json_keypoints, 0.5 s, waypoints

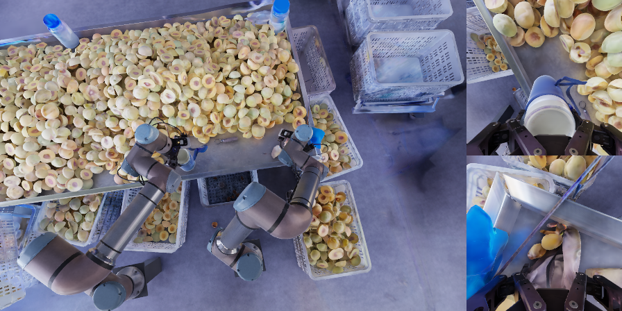R 542 -682 17, 9 -10 -99, -37 92 -13, 70. L 540 -90 210, -12 -23 -97, 89 -46 0, 83. Camera 248 -282 1354, 21 -4 -98, -19 -98 0
{"right": {"points": [531.5, -669.9, 136.0, 558.3, -723.7, 22.7, 525.1, -640.4, 11.3]}, "left": {"points": [554.4, -62.0, 325.6, 585.7, -113.3, 209.7, 494.3, -66.1, 209.7]}}

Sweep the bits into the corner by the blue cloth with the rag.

{"right": {"points": [530.4, -672.8, 134.0, 556.9, -726.1, 20.4, 522.4, -643.1, 9.5]}, "left": {"points": [554.7, -64.3, 323.2, 568.4, -106.5, 207.4, 512.7, -77.9, 207.3]}}
